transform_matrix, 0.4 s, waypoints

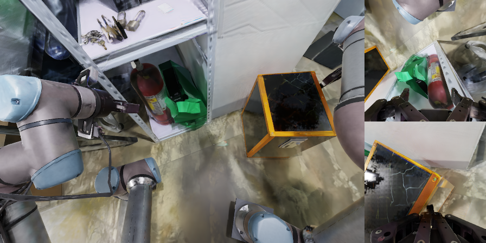R 621 -488 394, -21 37 -91, 64 -65 -41, 0. L 262 230 606, 49 -2 -87, 3 100 -1, 88. Camera 58 -90 1048, 37 23 -90, 26 -96 -14
right matrix: 0.738 0.641 -0.210 0.621 0.667 -0.647 0.369 -0.488 0.101 -0.413 -0.905 0.394; gripper: 0.000
left matrix: -0.873 0.027 0.488 0.262 0.020 1.000 -0.019 0.230 -0.488 -0.006 -0.873 0.606; gripper: 0.088

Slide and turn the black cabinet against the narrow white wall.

right matrix: 0.706 0.686 -0.178 0.633 0.694 -0.618 0.370 -0.451 0.143 -0.384 -0.912 0.396
